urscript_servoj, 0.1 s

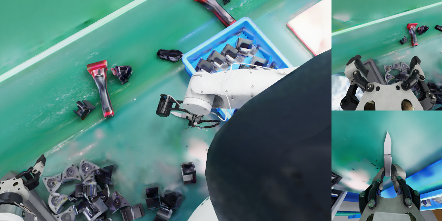R joints -38 -52 12 -91 -34 17 75, 342 -159 12, 0 0 -100, 63 -78 0, 17. L joints 87 -76 -111 -117 56 -26 -64, 459 336 251, 78 -25 -58, -29 -96 2, 120. Camera 172 79 992, 24 -17 -95, -57 -82 0
servoj([-0.6711, -0.9153, 0.2098, -1.5881, -0.6010, 0.2923, 1.3103]) # right
rq_move(219) # right
servoj([1.5265, -1.3207, -1.9407, -2.0361, 0.9799, -0.4578, -1.1236]) # left
rq_move(0) # left

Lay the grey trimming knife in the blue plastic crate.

servoj([-0.6621, -0.9042, 0.2162, -1.6152, -0.5970, 0.3002, 1.3316]) # right
rq_move(255) # right
